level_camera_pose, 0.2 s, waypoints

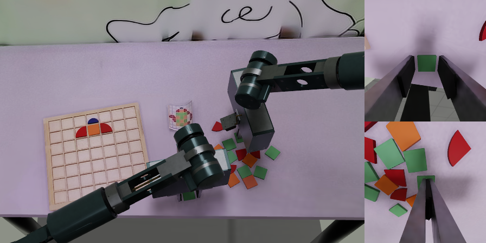R 136 937 452, -1 100 1, -23 -1 97, 0. L 13 941 314, 1 100 0, 98 -1 19, 33. Camera 953, 0 89 46, 100 0 0
R534734363499600501477499597000 L503735328501600500598499519033

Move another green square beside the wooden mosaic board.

R534733363499600501477499597033 L503735328501600500598499519034
